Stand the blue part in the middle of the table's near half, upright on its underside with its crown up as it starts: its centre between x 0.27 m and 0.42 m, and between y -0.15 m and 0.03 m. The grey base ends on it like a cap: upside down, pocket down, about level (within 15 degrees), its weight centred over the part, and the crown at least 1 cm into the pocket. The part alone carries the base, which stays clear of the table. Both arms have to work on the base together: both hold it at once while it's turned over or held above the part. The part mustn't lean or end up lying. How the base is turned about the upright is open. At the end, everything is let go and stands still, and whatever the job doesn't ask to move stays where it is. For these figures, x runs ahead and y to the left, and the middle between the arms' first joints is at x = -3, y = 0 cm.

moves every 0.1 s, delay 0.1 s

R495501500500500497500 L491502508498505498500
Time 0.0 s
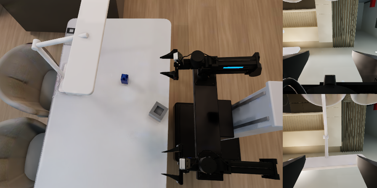C573 R529745365400506501499499400085 L527737239400504508492500400084

R491503501500501494500 L482504515497511496500
R486502502500501493500 L475507527495519497500
R483502502500502493500 L472507535493525500500
R480506502499502492500 L478512541492530503500
R478509503499503490500 L486516543492532504500
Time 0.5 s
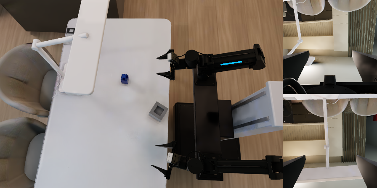C573 R524749366402520502497499400085 L517745248407517531468497405084

R476513504499503489500 L496519544492533504492
R475517504499503489500 L503522543491532502492
R476523504499502490500 L506525543491533501490
R476525505499502490500 L507530542491533499494
R478528505499502491500 L509532542491533498493
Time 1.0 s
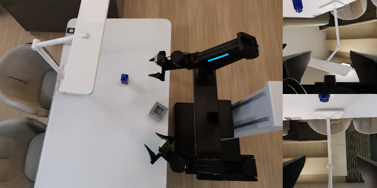C573 R513759368409541506494499400085 L514758268434525571425489434074

R479530504499502492500 L510534542491533497495
R480533504499502492500 L511537541491533496493
R480533505499502493500 L512538539491533495495
R480533505499502493494 L514539539491533494492
R480534505499502492494 L515540538491533494494
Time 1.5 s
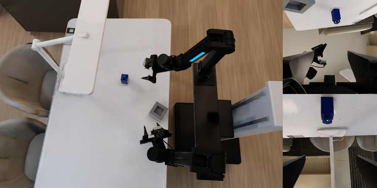C573 R504776370417556507491500400084 L515773287478539589403487482064

R481534504499502492500 L517540537491532493493
R482536504500502491500 L517539535491532493495
R484535504500503492500 L517539533492531493493
R485533505500503492500 L518540531492530493495
R488529504499502493500 L517539525493525493500
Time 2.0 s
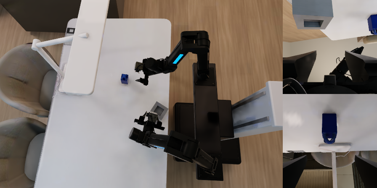C573 R495792371426567509488501401079 L516790307525552582405495532053

R491526504499502493500 L516539520494520494500
R494523502499501494500 L512532512495514494500
R496521501500501494500 L511526508496510495500
R499514501500501496500 L508515502498505496500
R502508501 L507508498499502497500
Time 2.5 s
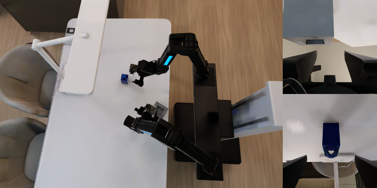C573 R490802373432573510487501401079 L519804317546556569417502555052

R503505500 L506504497499500497500
R503504500 L505504497499500497500
R502504500 L505504498499500497500
R502504500 L504503498
R502502500 L504503498
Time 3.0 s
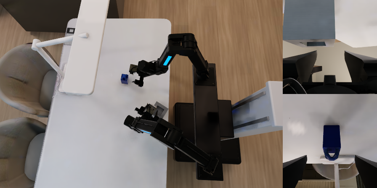C573 R490803373433574511486502401079 L520805317548556568417503556052

R500500500 L503501499
R500500500
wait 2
L501502502496500503500
L502504504491500506500
L501504505489500508500
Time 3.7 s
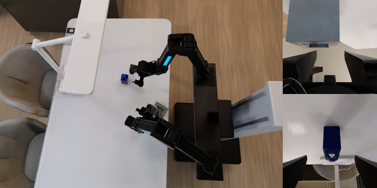C573 R490803373434574511486502401079 L521806317548558566417505556052

L498504506488499509500
L498506505487498509500
L498505505488498509500
L498505505488499509500
L497505504487499509500
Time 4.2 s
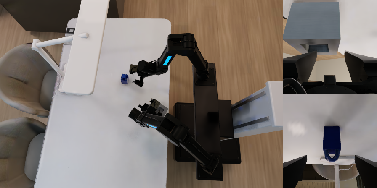C573 R490803373434574511486502401079 L523808319540574553417505556052

L498504504489499509500
L497504503493498506500
L495506501497498503500
L495505501
L496506500
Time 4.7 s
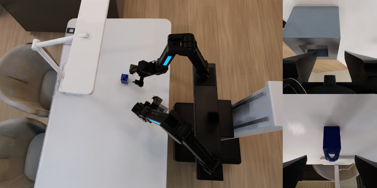C573 R490803373434574511486502401079 L524810320535583544417506555052

L496507500
L496506500
L496506501
L496507501
L496506500
